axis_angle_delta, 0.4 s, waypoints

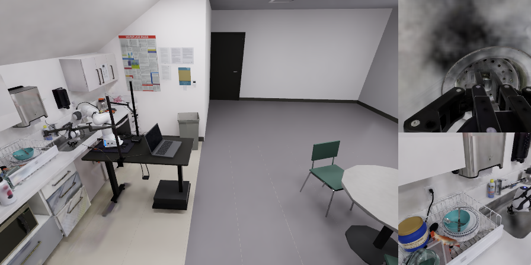R 682 -229 -158, 22 -6 -97, 64 76 10, 16. Camera -1224 1974 1231, 6 -89 -45, -100 -6 0

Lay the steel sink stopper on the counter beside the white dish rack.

position: -0.5 0.8 6.1; rotation: 0.87 -0.48 0.08 0.6; gripper: 0.0
